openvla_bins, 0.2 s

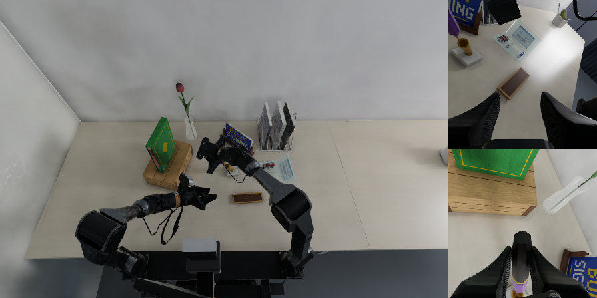R -65 22 993, -48 2 88, 34 -92 20, 22. L -57 180 936, 85 -5 52, 51 32 -80, 49. Camera 1043, 1 -53 -85

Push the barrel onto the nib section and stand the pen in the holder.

131 131 133 128 128 126 0 128 128 128 128 128 128 127
